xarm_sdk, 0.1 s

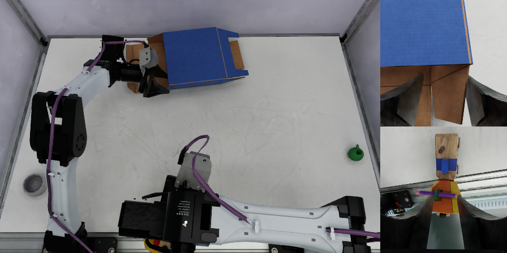R 80 32 203, 47 4 -88, -20 -97 -15, 36. L 499 85 82, 9 -95 -31, -100 -9 -1, 56. Camera -25 -3 869, 42 1 -91, 0 -100 -1
right.set_servo_cartesian([79.9, 32.2, 203.0, -170.1, -26.6, -16.0])
right.set_gripper_position(345)
left.set_servo_cartesian([498.6, 85.1, 81.7, -178.9, -72.2, -85.7])
left.set_gripper_position(541)

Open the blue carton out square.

right.set_servo_cartesian([79.9, 32.4, 203.1, -170.1, -26.6, -16.1])
left.set_servo_cartesian([494.7, 79.3, 84.6, -167.4, -72.7, -96.0])
left.set_gripper_position(545)
